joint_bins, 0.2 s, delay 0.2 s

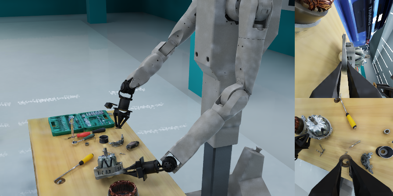R joints -23 -37 55 85 -78 -38 -22, 559 -109 159, 37 34 -86, 25 -93 -27, 23. L joints 6 3 3 -46 56 13 34, 608 189 59, 88 -41 -23, 6 -40 92, 14. Torso joints -67. Base. Camera 965 1520 926, -31 -89 -34, -94 33 0

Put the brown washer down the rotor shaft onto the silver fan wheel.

121 135 130 117 132 128 134 0 128 128 128 128 128 128 128 0 128 128 128 128
